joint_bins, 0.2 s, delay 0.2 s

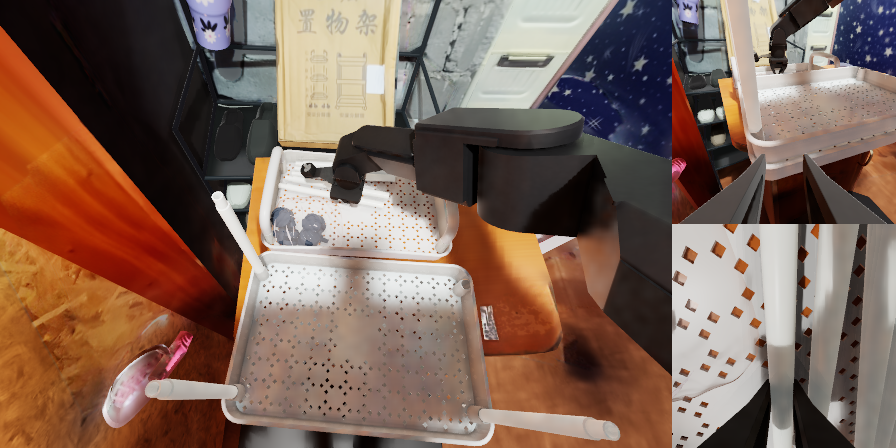R joints -60 -1 102 -33 -53 26 48, 638 -12 18, 14 -2 -99, 96 -22 14, 16. L joints -64 -17 -7 100 -5 -4 49, 129 178 108, 91 -40 -10, -41 -91 -1, 29. Torso joints 38. Base. Camera 216 24 613, 50 -1 -86, 0 -100 1

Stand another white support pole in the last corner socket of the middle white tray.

128 136 129 109 128 123 137 0 128 128 128 128 128 128 128 76 128 128 128 128
